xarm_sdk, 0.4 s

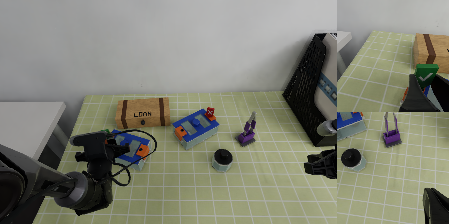R 222 -278 165, 56 6 -82, 11 -99 0, 0. L 350 250 84, 92 17 -35, 19 -98 1, 23. Camera 13 42 567, 67 2 -74, 0 -100 -3
right.set_servo_cartesian([222.5, -277.9, 164.6, -179.8, -34.5, 6.0])
right.set_gripper_position(0)
left.set_servo_cartesian([350.0, 249.9, 84.3, 178.3, -69.7, 12.5])
left.set_gripper_position(194)

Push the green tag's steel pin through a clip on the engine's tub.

right.set_servo_cartesian([222.3, -277.9, 164.5, -179.8, -34.5, 6.0])
left.set_servo_cartesian([348.5, 249.6, 73.2, 178.6, -68.5, 11.8])
left.set_gripper_position(102)
